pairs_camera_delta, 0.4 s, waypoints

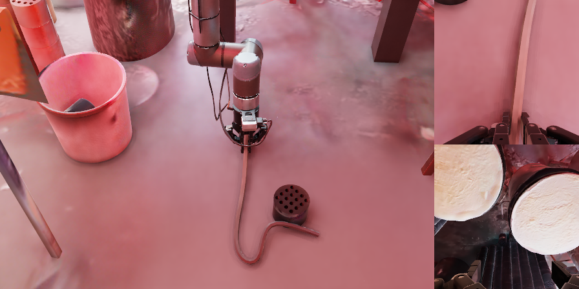R 710 -1365 1189, 7 22 97, -99 -7 9, 88. L 90 11 1528, 3 75 66, -100 5 -2, 17. Camera 1205, -2 -64 -76

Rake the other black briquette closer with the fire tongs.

R: grip=+1 | L: position x=+5 y=-27 z=+22 rotation rx=+0.6 ry=-0.6 rz=-0.6 grip=-16
